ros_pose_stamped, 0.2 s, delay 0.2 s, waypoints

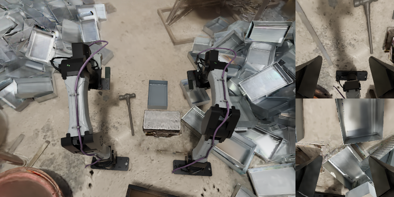R 396 -244 183, 41 7 -91, 16 -99 -1, 87. L 280 266 308, 48 1 -88, 2 -100 0, 87. Camera -142 5 919, 52 3 -85, 6 -100 0
right_pose: {position: {x: 0.3956, y: -0.2444, z: 0.1833}, orientation: {x: -0.974, y: -0.077, z: -0.210, w: 0.020}}
right_gripper: {position: 0.0870}
left_pose: {position: {x: 0.2799, y: 0.2656, z: 0.3076}, orientation: {x: -0.969, y: -0.007, z: -0.247, w: 0.004}}
left_gripper: {position: 0.0870}

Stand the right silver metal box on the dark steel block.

right_pose: {position: {x: 0.4616, y: -0.2085, z: 0.0973}, orientation: {x: -0.957, y: -0.154, z: -0.242, w: 0.044}}
